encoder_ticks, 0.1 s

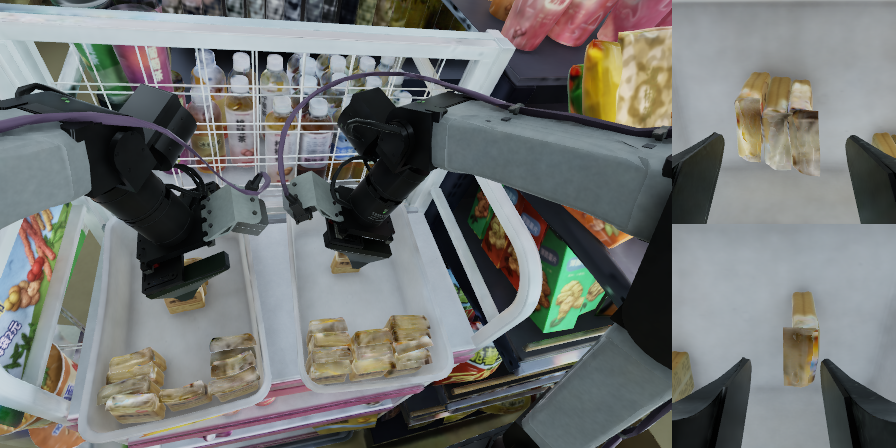R joints 17 104 78 -56 -19 -63, 325 -182 96, 3 35 -94, 99 -14 -2, 46. L joints -32 118 98 -58 19 57, 344 59 98, -1 -37 -93, -100 3 1, 80. Camera 61 -2 566, 54 -28 -80, -28 -95 15
2243,3230,2932,1413,1831,1328,46,1678,3390,3159,1386,2262,2697,80

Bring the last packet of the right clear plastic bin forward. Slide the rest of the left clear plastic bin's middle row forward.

2228,3249,2965,1416,1825,1303,45,1692,3423,3204,1354,2260,2725,80
